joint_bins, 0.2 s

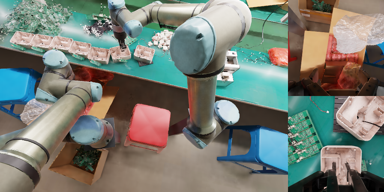R joints 119 -57 88 -122 -90 -73, 521 136 64, 1 0 -100, -97 -23 -1, 21. L joints 78 -112 154 -134 -78 10, 271 440 51, 7 21 -98, 35 91 22, 87. Camera -87 121 790, 34 -11 -94, -13 -99 7

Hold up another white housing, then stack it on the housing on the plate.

128 131 130 123 128 128 59 128 128 128 128 128 128 255
